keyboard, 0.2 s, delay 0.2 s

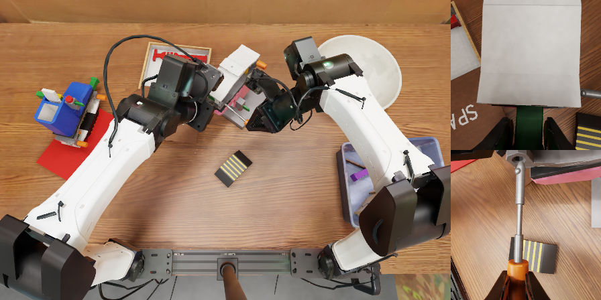R 70 627 261, -61 79 -7, 55 48 68, 13. L -39 619 307, 36 80 48, 82 -3 -57, 19. Camera 816, 1 95 30, 100 -1 0

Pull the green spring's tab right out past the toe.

R> x13 L> a4 f2 w3 q1 j1 x19
